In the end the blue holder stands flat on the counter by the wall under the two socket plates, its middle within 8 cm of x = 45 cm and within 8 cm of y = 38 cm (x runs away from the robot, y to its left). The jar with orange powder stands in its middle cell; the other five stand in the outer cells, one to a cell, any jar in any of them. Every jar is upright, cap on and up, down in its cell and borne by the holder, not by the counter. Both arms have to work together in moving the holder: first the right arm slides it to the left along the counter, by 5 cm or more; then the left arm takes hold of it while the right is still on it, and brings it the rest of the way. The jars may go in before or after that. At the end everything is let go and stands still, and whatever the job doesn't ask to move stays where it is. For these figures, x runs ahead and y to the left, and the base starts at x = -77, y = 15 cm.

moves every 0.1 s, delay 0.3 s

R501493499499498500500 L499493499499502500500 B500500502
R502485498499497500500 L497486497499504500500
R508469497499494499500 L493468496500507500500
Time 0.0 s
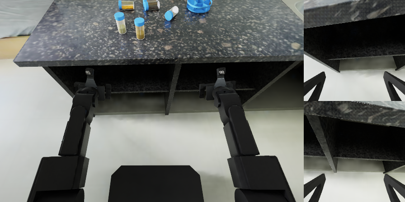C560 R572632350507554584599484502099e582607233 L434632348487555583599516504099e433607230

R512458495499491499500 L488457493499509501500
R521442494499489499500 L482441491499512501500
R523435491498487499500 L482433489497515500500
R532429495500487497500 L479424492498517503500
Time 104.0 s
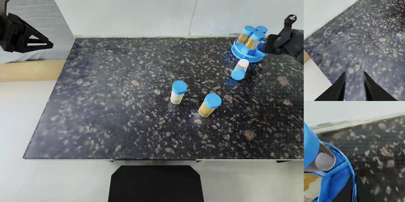C560 R635608386522574564596497471005e622545283 L425566337547574548571500430029e373547244

R450500512501495502495 L505500503
R451501511501495501495 L510501505
R453500510501496501495 L522498511497498501500
R454501509501496502495 L533496515494497501500e513507533
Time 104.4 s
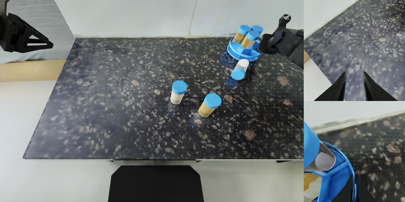C560 R628609387523574563595497469005e621546285 L425566337547575547571500430029e374547246

R453501509501496502495 L553489519492496500500e520505549
R453501509500496501495 L556488519487493502500
R452501508500496501495 L566487523489494501500
R451501508501496502495e484513509 L568491525491493501500
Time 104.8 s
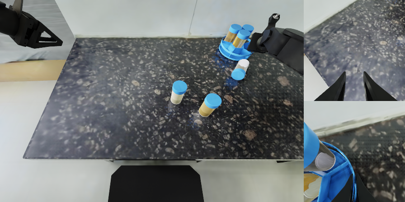C560 R619609388524574563595497468005e618547287 L433567342540582542579493439029e379549257

R450501507501496502495e484513508 L565498526492493502500e540487559
R452502505501497503495 L561502529494492502500e541480554
R454501504500496502495 L553506530497491504500
R455501503500497502495 L554511532500491503500
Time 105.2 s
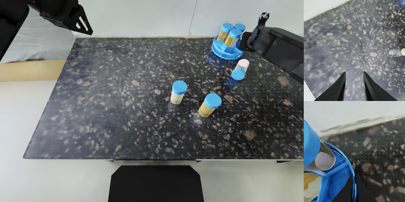C560 R609609389525574563594496467005e614549289 L459565352534588533586485451029e393550279

R453501504501497502495 L556518530501492503500
R451501504501496502495 L553518532504491503500e550489534
R453501502501496501495 L550519533506491502500e548488529
R454501501500496501495 L545519533508491504500
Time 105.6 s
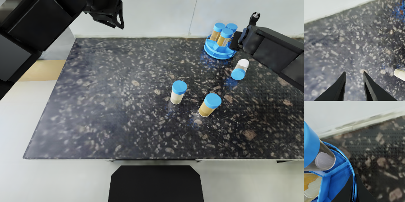C560 R600609390525574562594497465005e610552291 L478569364524590536593490465029e411547296

R454501501500496502495 L546525533510491502500
R454501502501496502495 L547531531510492502500
R452501501501496501495e479512508 L543538528509491502500
R452501500500496501495 L540543526509491502500
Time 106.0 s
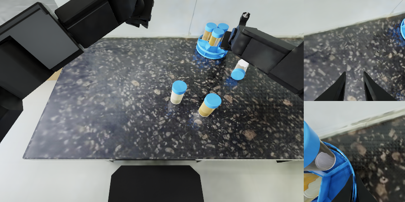C560 R591609390526574562593497464005e606553294 L497576378516584552597496476029e431547306

R452503499500497503495 L527542516505493501500
R457502499500498503495 L514538507501496501500
R457501498500497502495 L502530503
R456501497500497502495 L496525501498497501500
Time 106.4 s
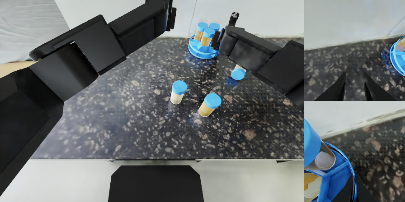C560 R580609390527573562593496464005e600555296 L514588389510574566599499485029e450552308

R453501497500497502495 L499518499
R453501497501496502495 L503514498
R454501496500496501495 L506511497
R456502495500497501495 L506509497
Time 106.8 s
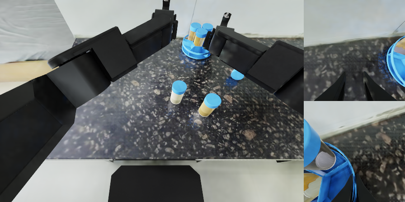C560 R572609389528574562592497462005e595557299 L512596390506574566599501489029e455556307

R456501496500497501495e477510505 L505506497
R457502496500497502495 L505505497
R462503496500497503495 L505504497
R471501497500498503495 L506504497
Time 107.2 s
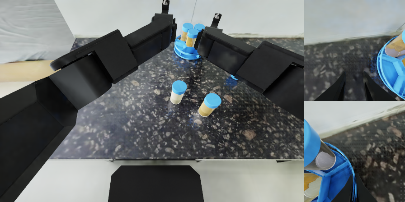C560 R562608388529573562593495462005e589558301 L512598390506574566599501489029e455557307

R477501497 L505504497
R477501498 L505504497
R479501498 L505504497
R482501498 L505504497
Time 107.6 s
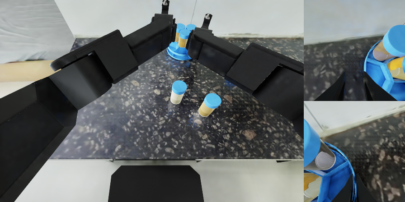C560 R555609387527573562593497463005e585560302 L512599390507574566599501489029e455557307

R484501498 L505504497
R484501498 L504503498
R484501498 L502501499
R487501498
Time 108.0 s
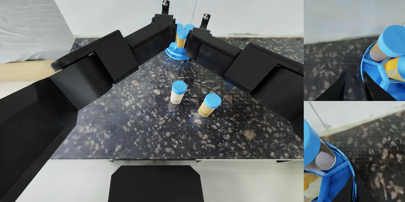C560 R554609387527573562593497463005e584560302 L513599390507575566599501489029e456557307

R493501498
R495501499
R496502499
R495501499
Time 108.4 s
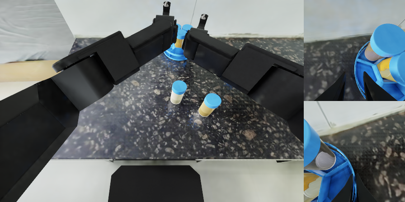C560 R551609386526573563593498464005e583560302 L514600390507575566599500489029e456557307

R495501499
R495501499
R495501499
R495501499
R495501499
R495501499
R496501499
R497501499
R498501499
R499501499
R499501499
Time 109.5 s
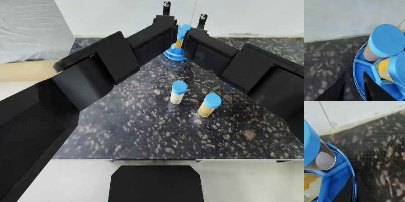C560 R551609386526574563593498464005e582561302 L514600390507575566599501489029e457557307

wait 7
L500503504500501500500
L501506508500502500500
L499512508
L497515508
L497514505
L496514502
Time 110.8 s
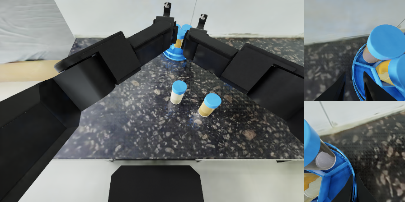C560 R551609386526574563593498464005e582561302 L514602392508574566599501486029e458558307

L498511500
L499508500
L501505500
L501503500
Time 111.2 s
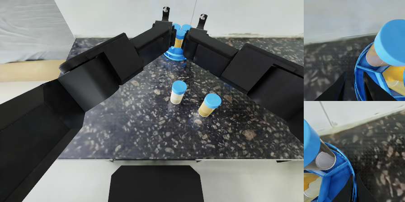C560 R551609386526574563593498464005e582561302 L513607393508575566599501487029e460558306

L500502500
hold
hold
hold
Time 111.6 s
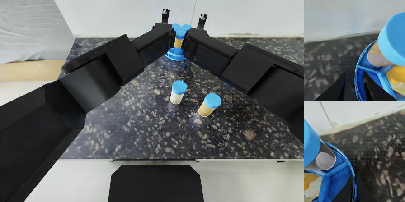C560 R551609386526574563593498464005e582561302 L513608394508575566599501487029e460558306

hold
hold
hold
L500500500500501500471
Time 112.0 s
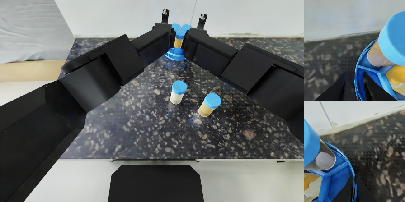C560 R551609386526574563593498464005e582561302 L513608394508575566599501487029e460558306

L499500500500501500470
L498500500500500500485
L500500500500500500491
L501499500500501500491
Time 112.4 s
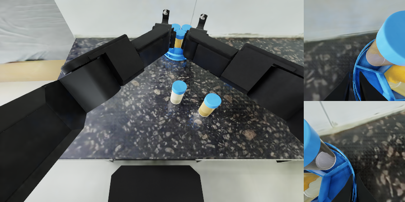C560 R550609386525574563593499464005e582561302 L514608393509575566599500487009e460558306

L499500500500501500492
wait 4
R501500500500500499525
R501500500500500499525
R502499501501500499519 L501500499500500500494
R503492506 L500499500500499500495
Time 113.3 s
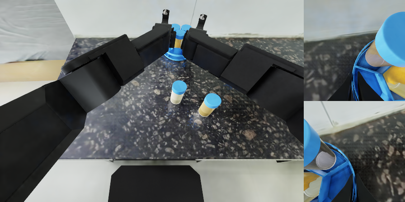C560 R550609386525574562593499464010e582561302 L514608394509575566599500486007e460558306

R503492506 L501499500500500500495
R503492505 L500500500500500500495
R503493505
R503487504
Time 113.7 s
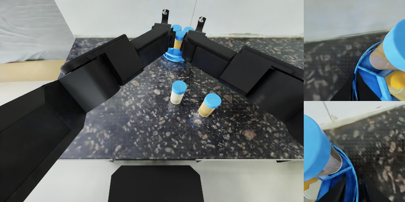C560 R549611385525575562593498464028e582562302 L513608394509575566599500486005e460558306

R502481503
R502467501
R502453501503498498500
R512455498502485495500 L498500499500499500495
R525458497501475493500 L496500499
R539470491499473491500 L495499498500498500495
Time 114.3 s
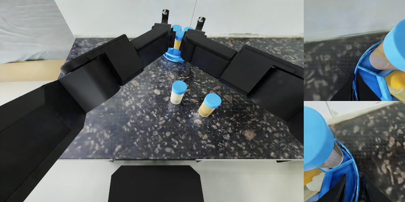C560 R546608380524578557594498465028e586558301 L513608394509575566599500486005e460559306

R535479489498472491500 L491499498500497500495
R530481488499472490500e548474478 L486499498501497500495
R531480489500473489500e543474478 L483500497501496501495
R533481491501474487500 L479500497501495501495
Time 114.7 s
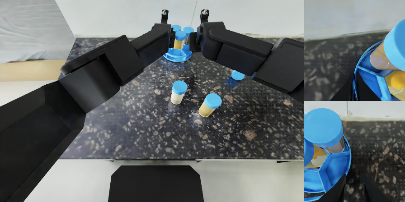C560 R553601375505581559599489507029e602549297 L513608393508575566599500488005e459559306

R534482492502475485500 L478500497500494501495
R533481493503475484500 L476500496500494501495
R531482492503475484500 L475500496501494500495
R531482492502475484500 L475500496501494500495
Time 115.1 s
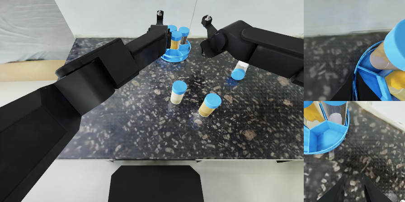C560 R559600368494584554583475549029e616541290 L506608391503575566600500496005e455561305

R531483493502476483500 L476500496500494501495
R531483495503478481500e514476489 L476500496500493501495
R530484494502478481500e512478490 L476500496501493501495
R528485493501478482500 L477500496501494500495
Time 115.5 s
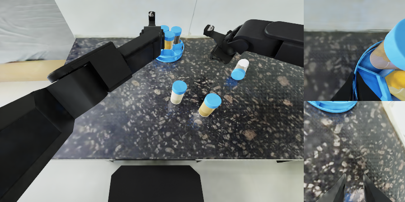C560 R566599361491586549548460578029e623532287 L498608389497575566600500504005e450563303

R529482495502478481500 L477500496500494500495
R527483494502478480500 L478500496500495501495
R525485492501478480500 L480500497501495501495
R523486490498479480500 L484500498501496501495
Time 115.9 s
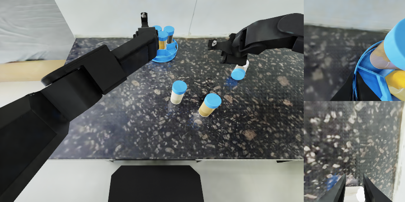C560 R574599356498589546503454589029e625525285 L490608388491575565599500513005e446564302

R523485491498480479500 L487500498500497501495
R521485493498480478500 L488500498500497501495
R516486492497480479500 L489500499
R512487493497479479500e495487504 L492500500
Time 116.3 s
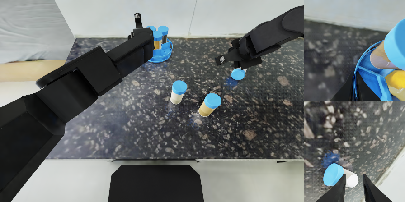C560 R582598351512589544460464584029e625518286 L486608386488575565598500519005e444565301

R508487493497479480500e494487505 L493500500
R505490494497483485500 L494500500
R505489497498487488500 L494500500
R504494500500492493500 L494500500
